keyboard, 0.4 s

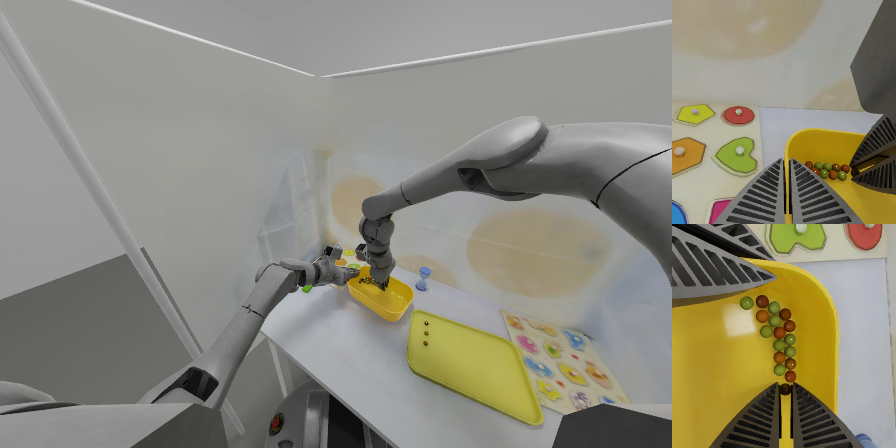R 192 570 555, 24 94 25, 64 -35 68, 10. L 88 539 604, 66 49 57, 71 -17 -68, 4. Base. Camera 592, 0 46 89, 100 0 0

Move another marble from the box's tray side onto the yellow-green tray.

R> d9 r39 s25 k1 e1 x4 L> x4
